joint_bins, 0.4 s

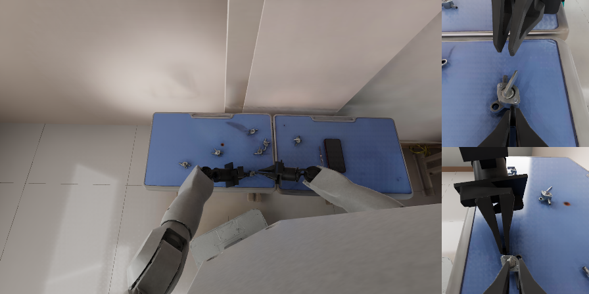R joints 20 -30 18 68 -10 37 36, 304 -227 48, 54 78 -32, 83 -56 4, 9. L joints 19 3 -61 -34 -8 -36 47, 325 -170 6, -30 -84 -45, -92 38 -9, 5. Torso joints -47. Base. Head -26 70. Camera 180 29 975, 31 -15 -94, -43 -90 0

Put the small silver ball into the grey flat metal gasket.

138 123 125 134 125 128 128 21 128 128 128 128 128 128 128 8 128 128 128 128 128 128
